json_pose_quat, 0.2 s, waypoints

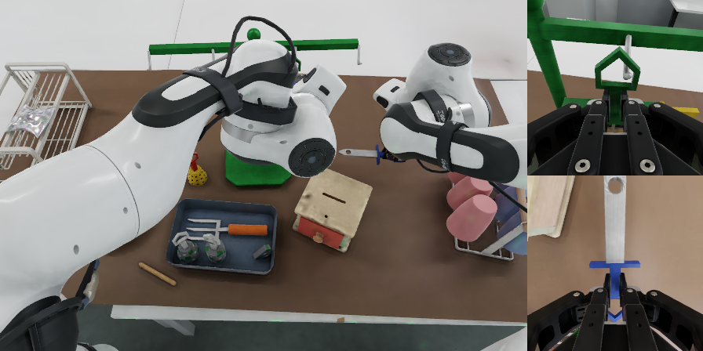R 513 -302 121, 9 0 -100, 99 -5 9, 13. L 586 -43 308, 92 5 -39, 9 -99 7, 13. Camera -14 -2 856, 52 2 -85, 3 -100 0
{"right": {"position": [0.513, -0.302, 0.121], "rotation": [0.033, 0.724, 0.688, 0.033], "gripper": 0.013}, "left": {"position": [0.586, -0.043, 0.308], "rotation": [0.007, 0.833, 0.057, 0.550], "gripper": 0.013}}

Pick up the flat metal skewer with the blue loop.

{"right": {"gripper": 0.000}, "left": {"position": [0.596, -0.051, 0.301], "rotation": [0.005, 0.829, 0.052, 0.557], "gripper": 0.000}}
